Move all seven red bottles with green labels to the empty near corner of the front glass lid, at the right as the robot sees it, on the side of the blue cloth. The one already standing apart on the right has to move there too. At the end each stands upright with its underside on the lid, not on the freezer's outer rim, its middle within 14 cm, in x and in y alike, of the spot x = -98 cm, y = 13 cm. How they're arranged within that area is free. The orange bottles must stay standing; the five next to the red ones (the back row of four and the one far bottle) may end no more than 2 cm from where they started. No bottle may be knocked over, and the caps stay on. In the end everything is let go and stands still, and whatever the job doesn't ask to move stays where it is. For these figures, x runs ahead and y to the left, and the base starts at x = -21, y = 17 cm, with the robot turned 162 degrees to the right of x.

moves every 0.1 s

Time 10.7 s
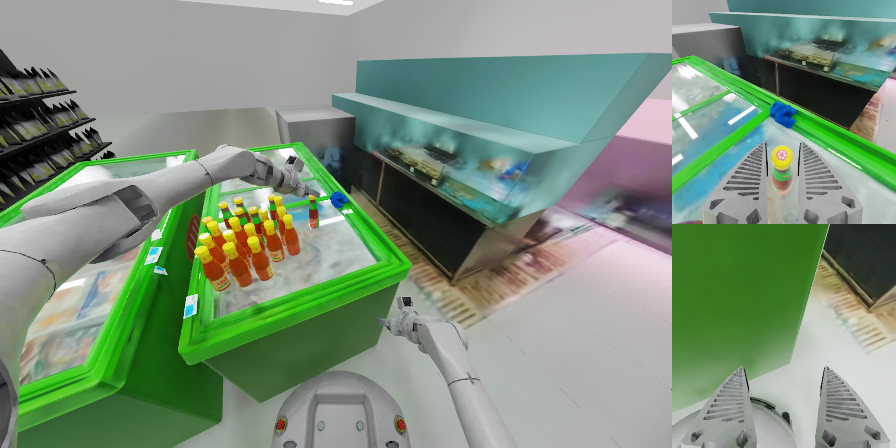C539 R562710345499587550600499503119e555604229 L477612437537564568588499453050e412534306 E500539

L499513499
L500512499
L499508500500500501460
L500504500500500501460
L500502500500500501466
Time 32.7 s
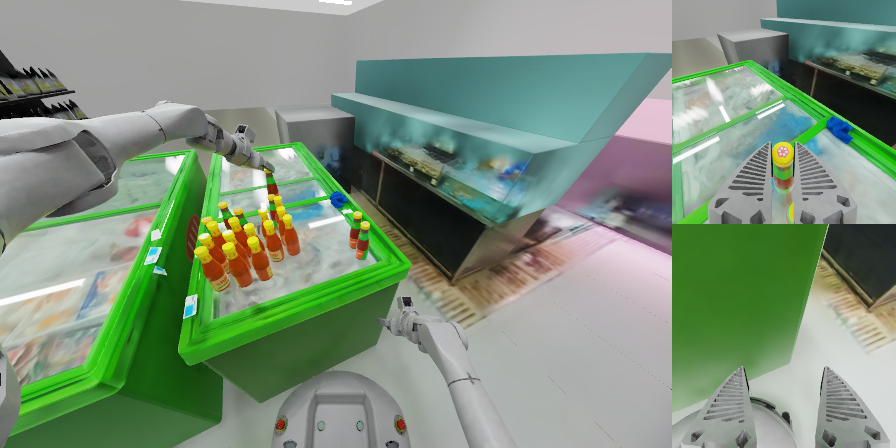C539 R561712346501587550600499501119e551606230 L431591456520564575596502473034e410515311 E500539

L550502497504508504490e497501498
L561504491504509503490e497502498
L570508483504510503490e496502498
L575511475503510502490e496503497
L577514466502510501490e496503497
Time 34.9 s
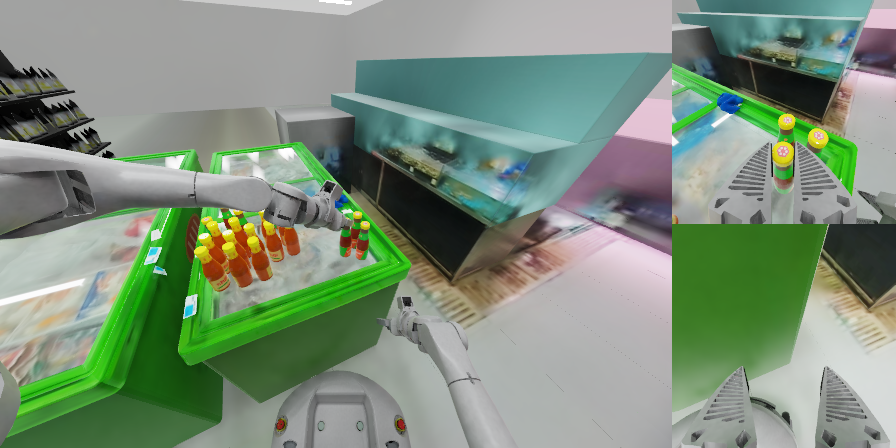C539 R561712346501587550600499501119e551606230 L512614392545564562581499442034e404519308 E500539

L500510500
L501509500
L501505500499501500518
L501503499499501500518
L500503498499501501517
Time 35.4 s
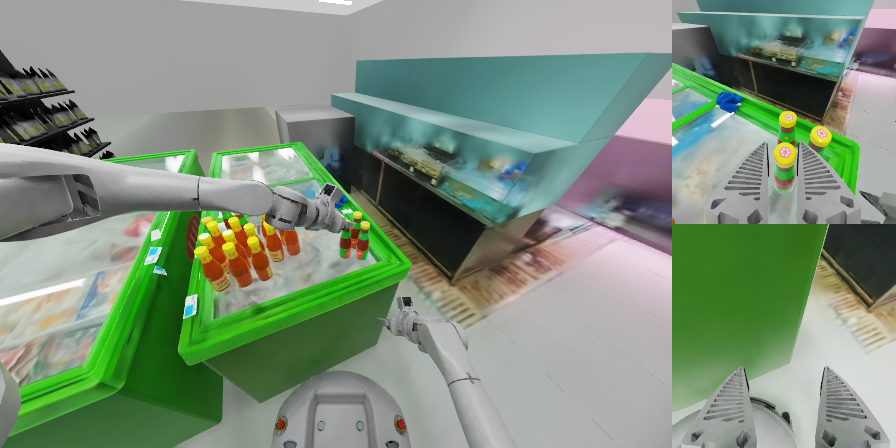C539 R561712346501587550600499501119e551606230 L512616392546564562581499442048e404520308 E500539

L500503498
L500494498
L500485497
L501464499
L499451500
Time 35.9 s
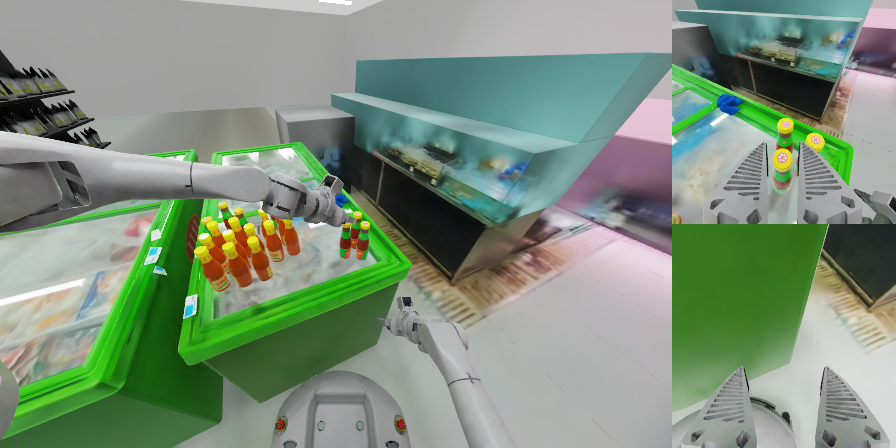C539 R561712346501587550600499501119e551606230 L513607391546565561581498441049e403515307 E500539

L487446504
L474448506
L480469504
L492488502
L499501498
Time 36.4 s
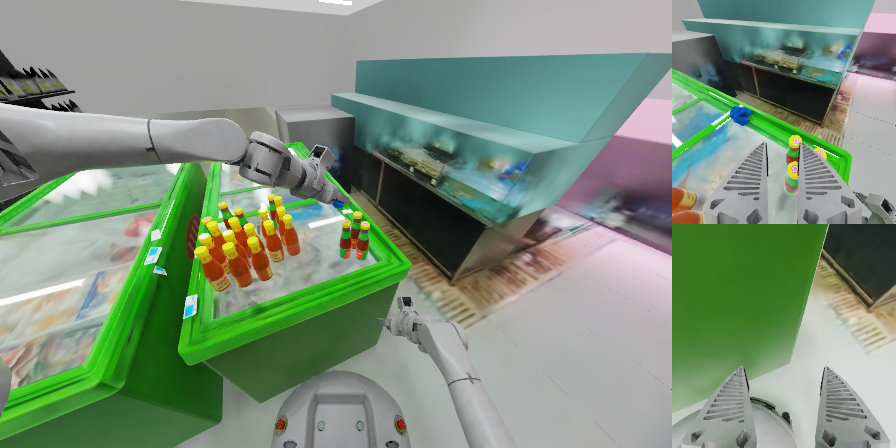C539 R561712346501587550600499501119e551606230 L506590394545564562581499441049e398507300 E500539

L500502497
L500502498
L500502498
L500501498
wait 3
L480503511500495500500e496500496
L426510538500481500500e487499486
L356516562501464500500e478499474
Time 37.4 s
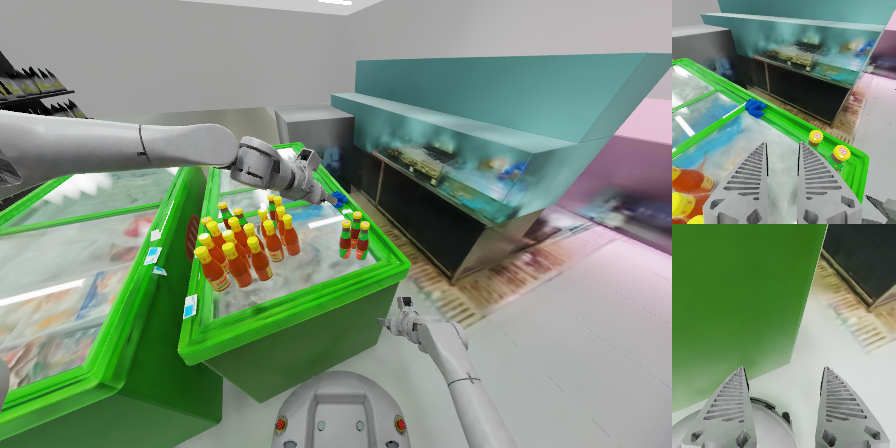C539 R561712346501587550600499501119e551606230 L487596402534566567590499456049e395507297 E500539

L393505544502474500500e484499480
L369504534503469500500e481500475
L322517523502459500500e477504467
L371508514502471500500e483504475
L398502500502477499500e487504479
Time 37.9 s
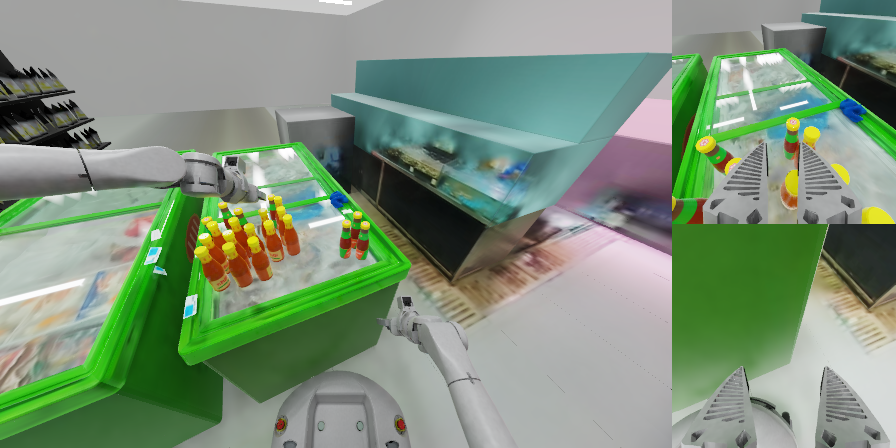C539 R561712346500587550600499501119e551606230 L422603415495565576600500507049e386508286 E500539

L412508492501480499500e490504482
L445503495501488500500e494503489
L486495502502496500500
L497497502
L498499501
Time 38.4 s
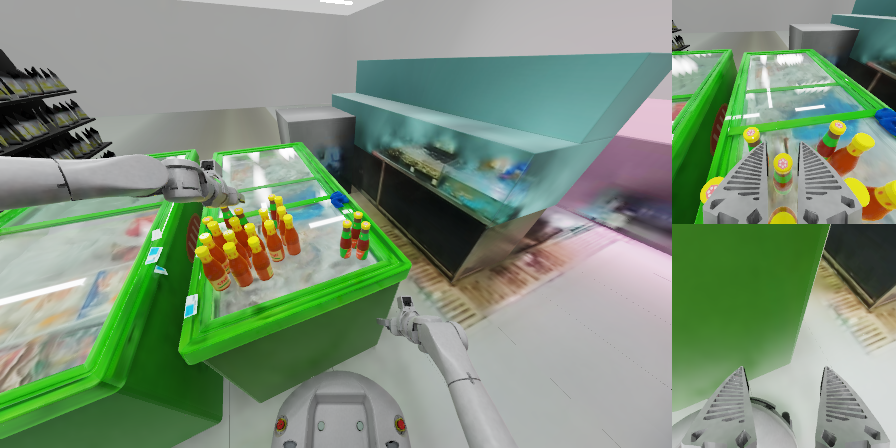C539 R561712346501587550600499501119e551606230 L404605414484564575598499521049e384509282 E500539

hold
hold
hold
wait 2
L500505500
L500511500
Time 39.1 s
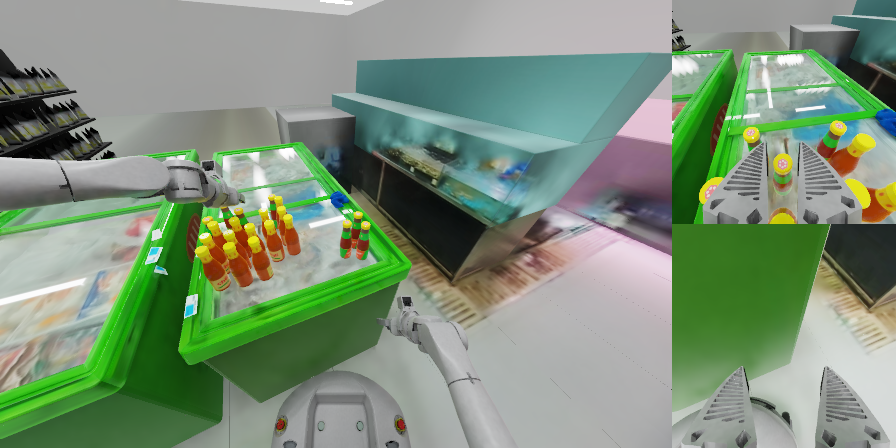C539 R561712346501587550600499501119e551606230 L404606414484564575598499522049e384509283 E500539

L499515499
L499517499
L500517499
L500517499
L500514499e505498508
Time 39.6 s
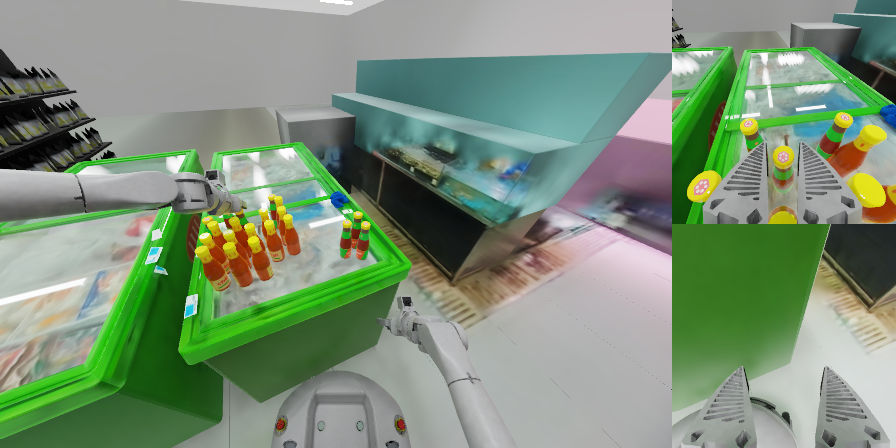C539 R561712346501587550600499501119e551606230 L404614413484564575598499522049e385512285 E500539

L500512500e505496508
L502502505
L501502503500501500460
L500504499499501500460
L500503498499501500466
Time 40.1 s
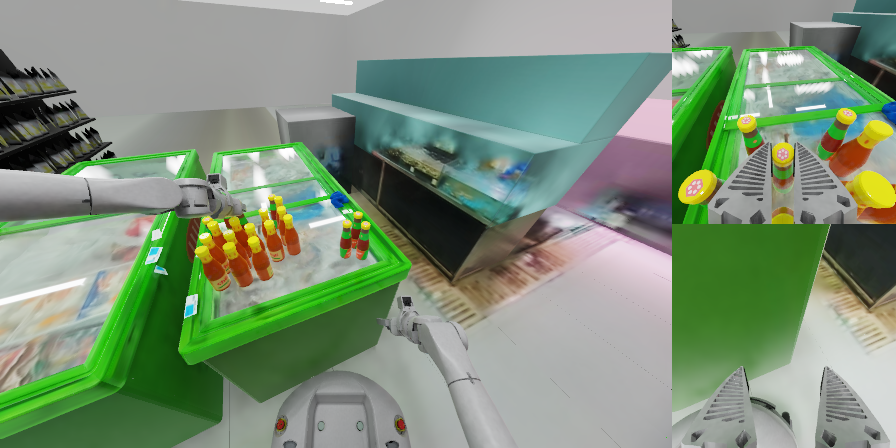C539 R561712346501587550600499501119e551606230 L404616414484564575598499521034e387511287 E500539

L501503498499500500466
L500497498499500500466
L500491498
L500475499
L500462501e498480488
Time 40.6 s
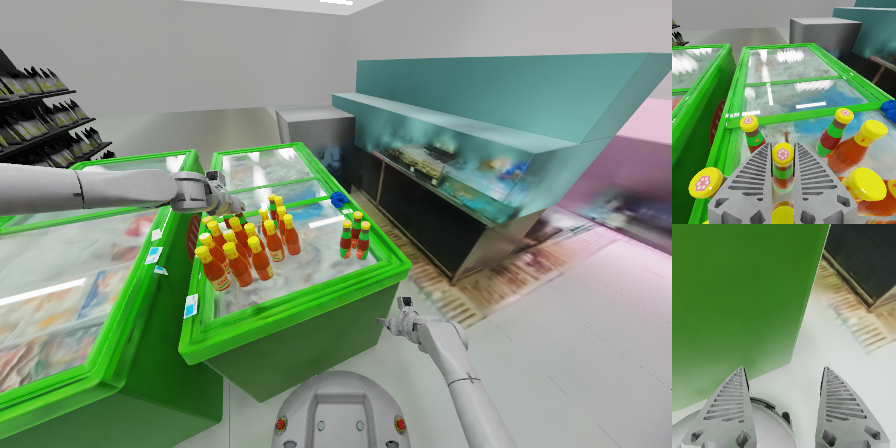C539 R561712346501587550600499501119e551606230 L404612412484566574598500521034e386508285 E500539

L500448504e498476485
L500437506
L503435511503502500490
L506441512502504500490
L513448522502507500490
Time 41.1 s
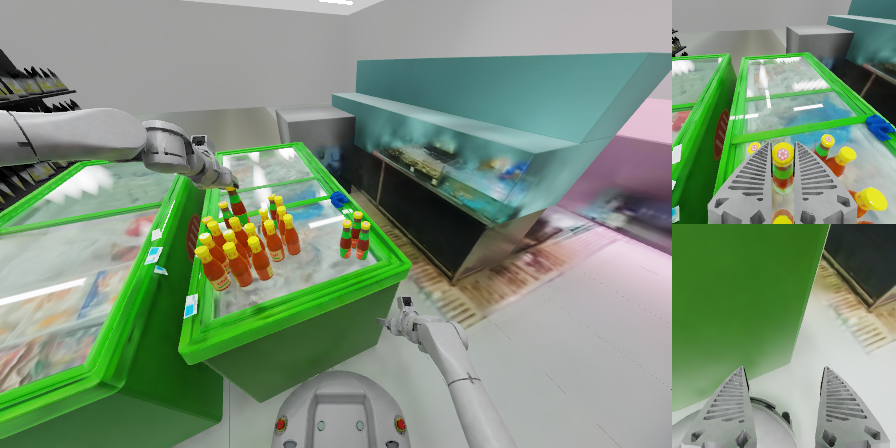C539 R561712346500587550600499501119e551606230 L406587416487565575598499518034e386498280 E500539

L520454530501510500490e517471512
L524461536501512500490e523472519
L524462538502513501490
L525465539501513501490
L524469538500513501490
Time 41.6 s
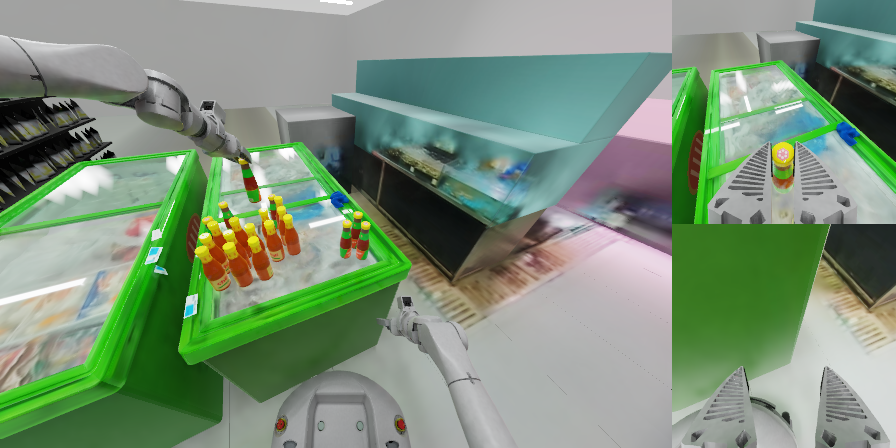C539 R561712346501587550600499501119e551606230 L418570433505565576600498496034e398488290 E500539

L525469538501514501490
L525470537501514501490
L522474533500512501490
L521477530500510502490
L512487518501505502490
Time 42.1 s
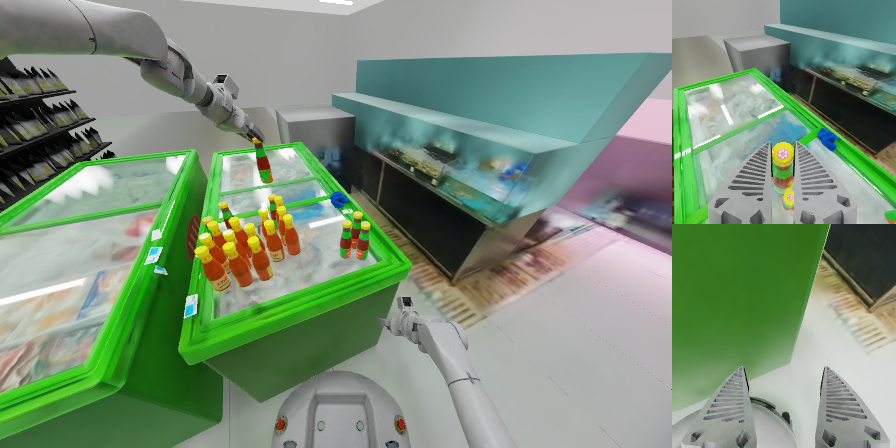C539 R561712346501587550600499501119e551606230 L429557448520565574597498476034e415485303 E500539

L506495507
L501498501
L500496502
L499495502
L499495502
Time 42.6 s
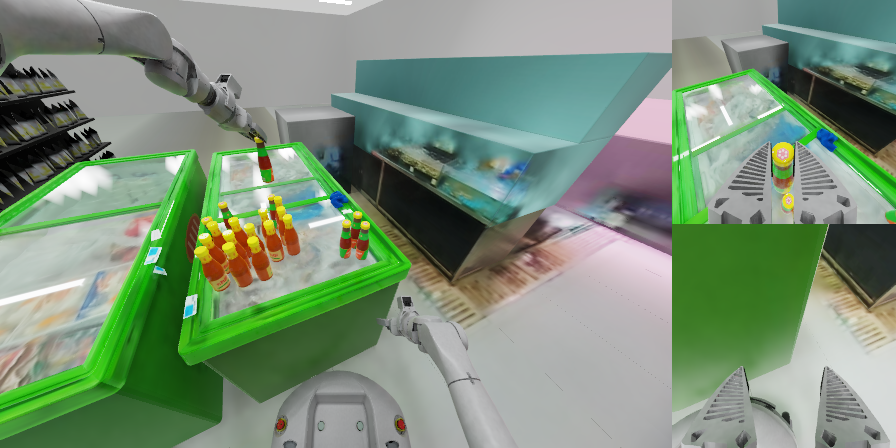C539 R561712346500587550600499501119e551606230 L430557449520565574597499475034e417485304 E500539

L500496501
L500497501
L500498500
L500498500
hold
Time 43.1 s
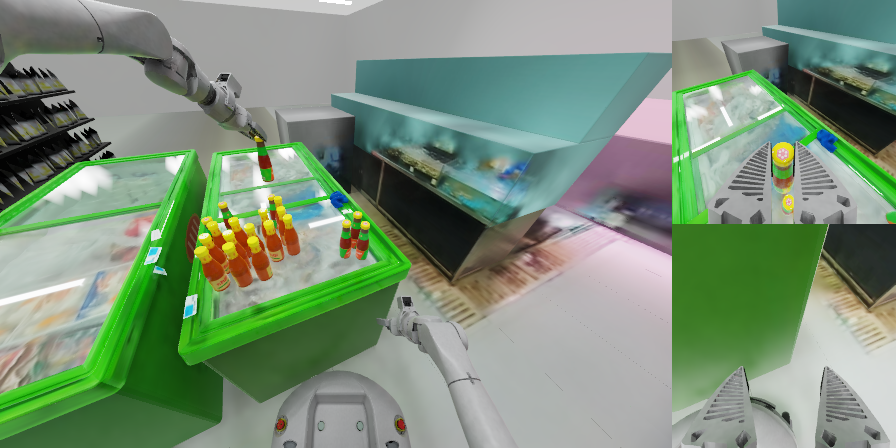C539 R561712346500587550600499501119e551606230 L430557449520564574597499475034e418486305 E500539

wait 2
L516513502500504501490e504505505
L562548503499515504490e511520517
L622594493498529505490e519539529
L593576488497522502490e514530521
L613587467496526500490e516538521
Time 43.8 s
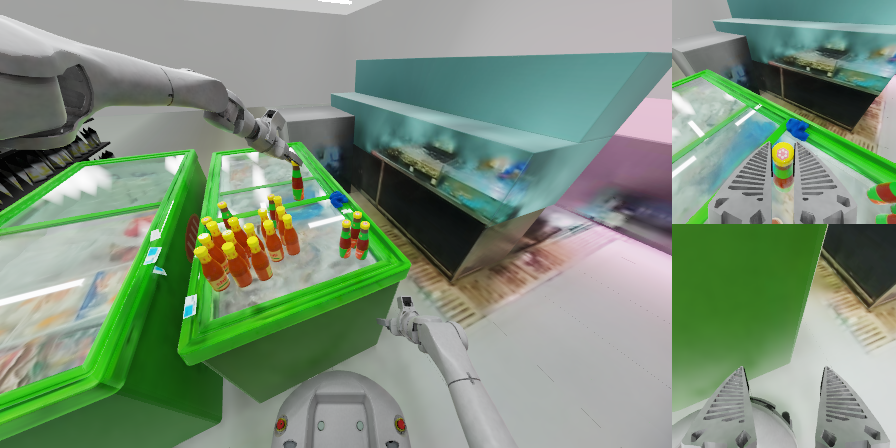C539 R561712346501587550600499501119e551606230 L466582447538566565584505447034e423496312 E500539

L650596444499536499490e520550523
L615578445496527497490e515538516
L590563441496521496490e512534511
L573540452499518496490e510527507
L549530461497512497490e507518505
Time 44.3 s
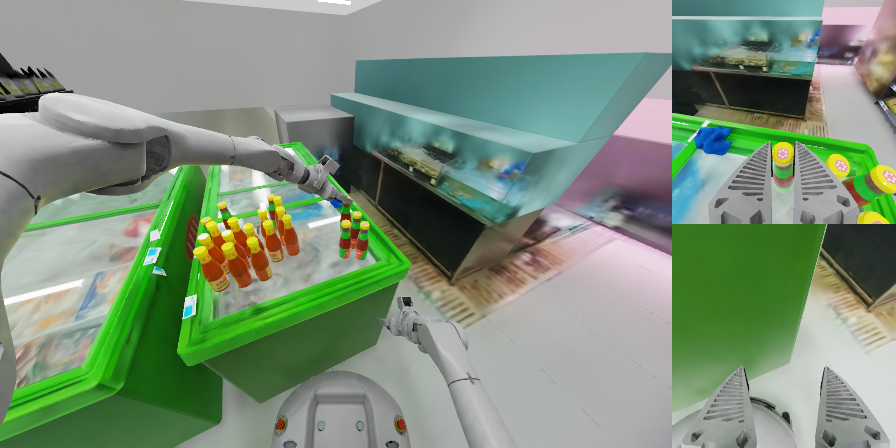C539 R561712346501587550600499501119e551606230 L516612422564564542555500417034e429512319 E500539

L511511488
L502501498
L501501498
hold
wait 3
L500505499
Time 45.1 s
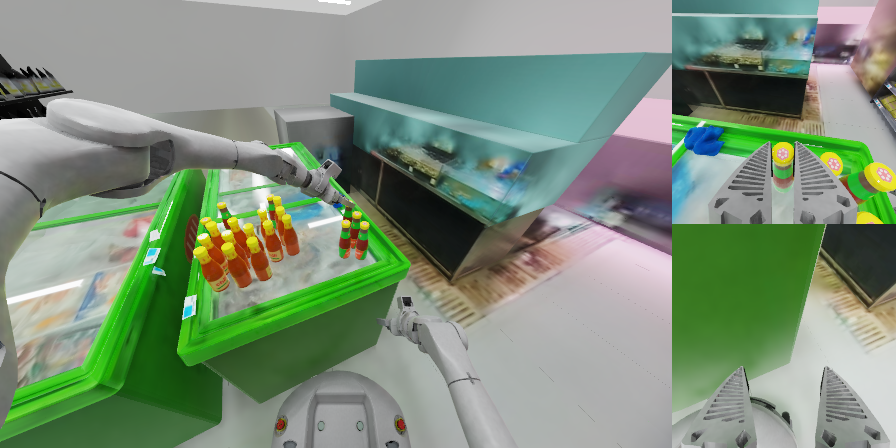C539 R561712346500587550600499501119e551606230 L517613420565564541554499416034e430514319 E500539

L500510500
L499510500
L499508499
L499505499500500500518
L498504499499500500518
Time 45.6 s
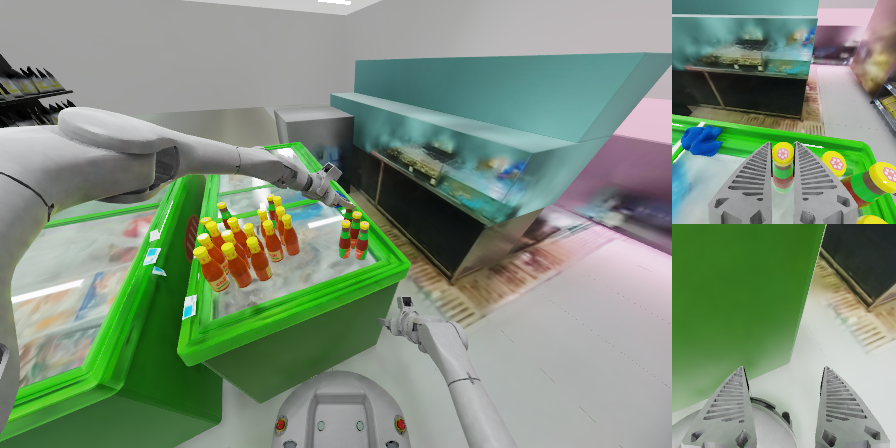C539 R561712346500587550600499501119e551606230 L518616421565564542554499416041e430515320 E500539

L497504498499500501517
L498503497
L498494497
L498485498
L498465499
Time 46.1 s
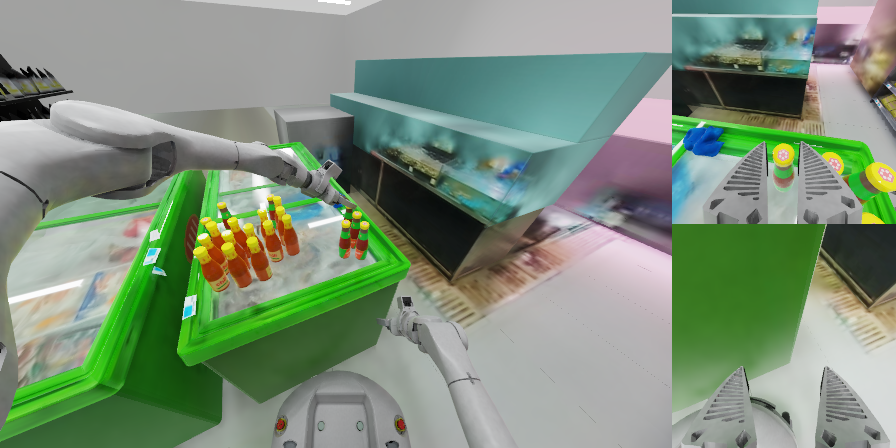C539 R561712346500587550600499501119e551606230 L517612420565564541554500416050e430513319 E500539

L499451499
L499465500
L499487499
L499500497
L499501497
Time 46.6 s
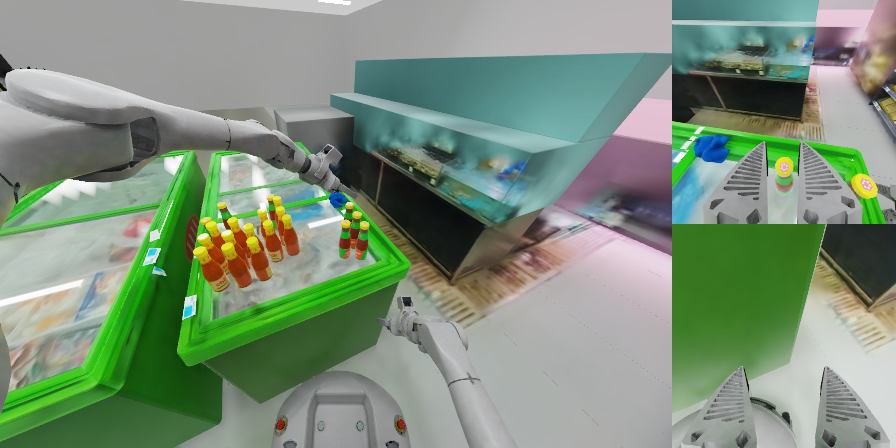C539 R561712346500587550600499501119e551606230 L517601421565564541554500416050e427506317 E500539

hold
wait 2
L484500506500496500500e494499497
L442498524502488501500e480495491
L385495542504477503500e463491483
L337490547505468503500e449489472
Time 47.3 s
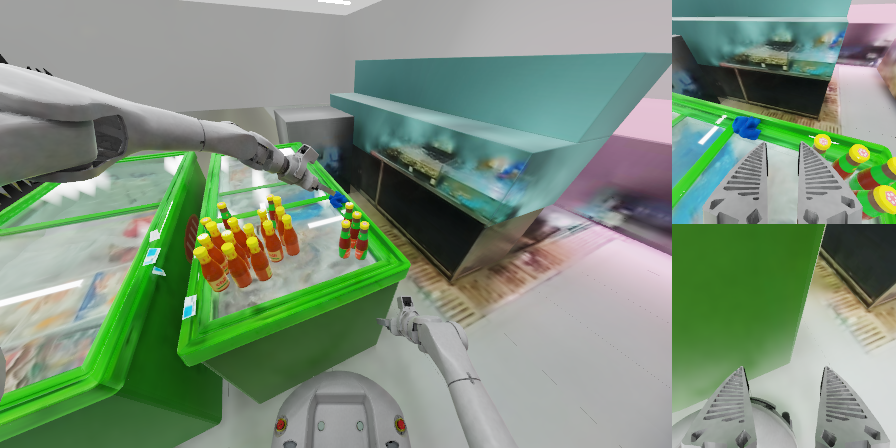C539 R561712346501587550600499501119e551606230 L486602431552565555571503430050e419505313 E500539

L391489528503478501500e465493480
L378490516503475500500e462495474
L335499502502466499500e451497461
L377498498502475499500e465498470
L391498486502477497500e468501468
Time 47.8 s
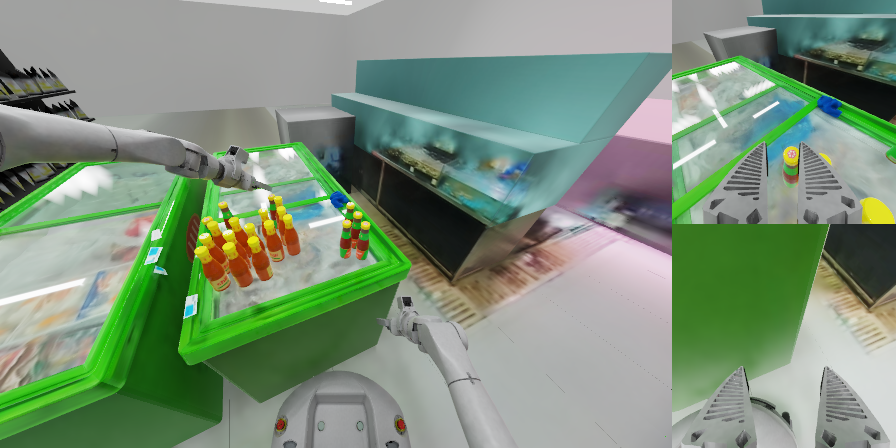C539 R561712346501587550600499501119e551606230 L423603436522564574595504468050e399503300 E500539

L376509471500472496500e465505462
L378517462499472496500e467508461
L429509473500483497500e480506473
L471500490501493499500e491503488
L493497498
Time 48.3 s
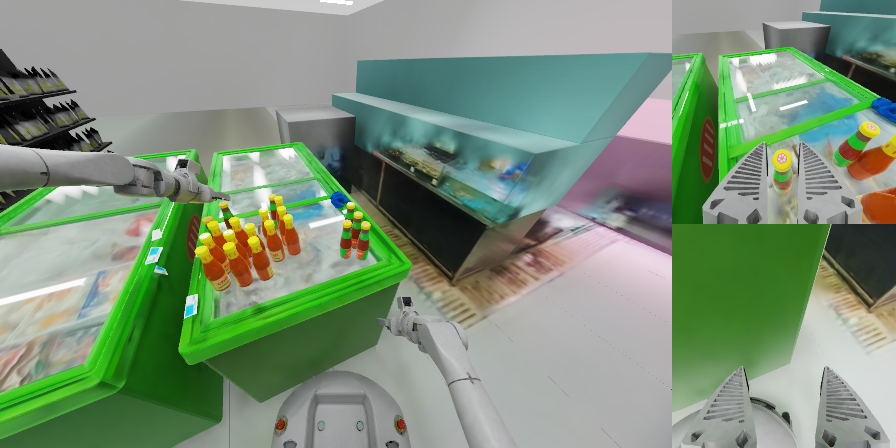C539 R561712346501587550600499501119e551606230 L385608425502565576600499498050e388506288 E500539

L498498500
L498498501
L498498501
L498498501
L498498501
L499498501
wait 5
L499505500
L498511501
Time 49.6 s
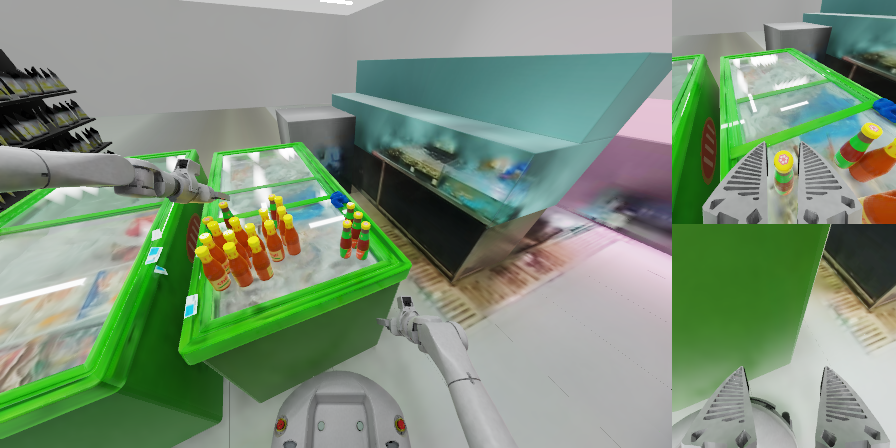C539 R561712346501587550600499501119e551606230 L384609425501564577600500499050e388506288 E500539

L500516500
L502516499
L503513499
L503511499
L503510499
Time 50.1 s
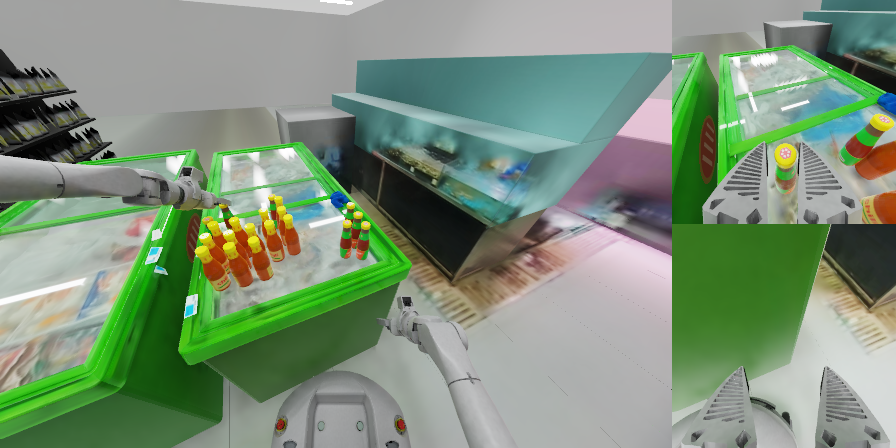C539 R561712346501587550600499501119e551606230 L384615425501564577600500498050e389509291 E500539

L502506499500500498460
L502502499500500498460
L502501499500499499467
L502501499500499499467
L502495499500500499467
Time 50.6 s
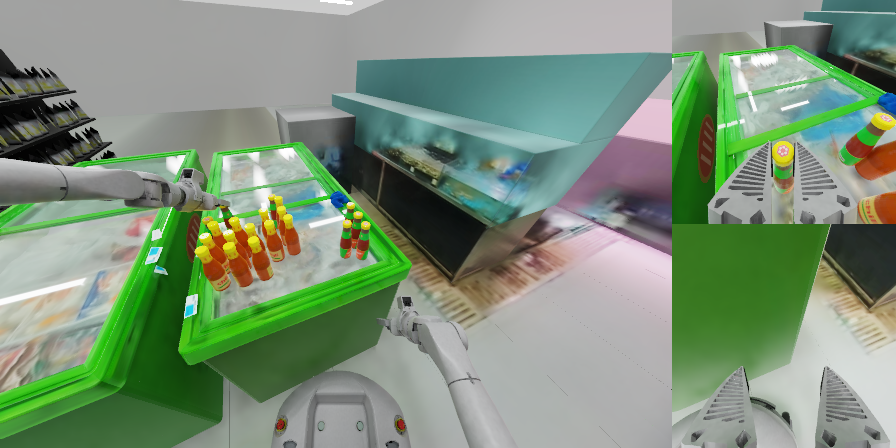C539 R561712346501587550600499501119e551606230 L384616425501564577600499499034e390509291 E500539

L502488499
L502473500e499483492
L500461501e499478489
L505445505
L508438506
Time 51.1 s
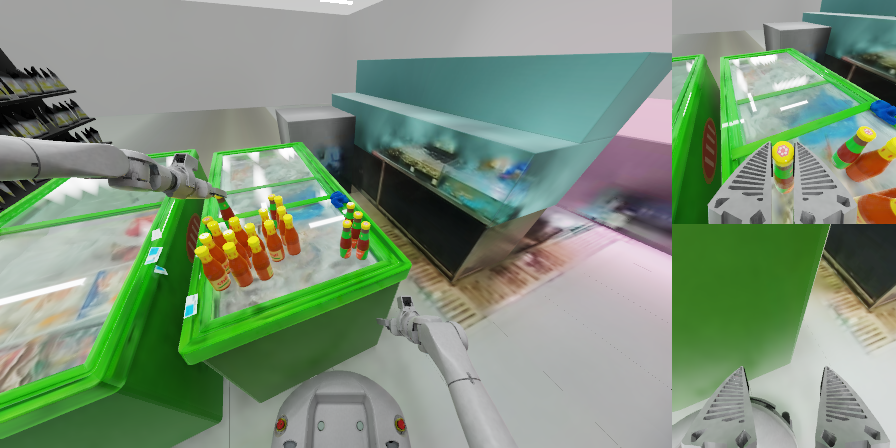C539 R561712346501587550600499501119e551606230 L385602425502565576600499498034e389502287 E500539

L517445506501502500490
L528449509501504500490
L539456511501506500490
L544461511501507500490
L546466511501507500490
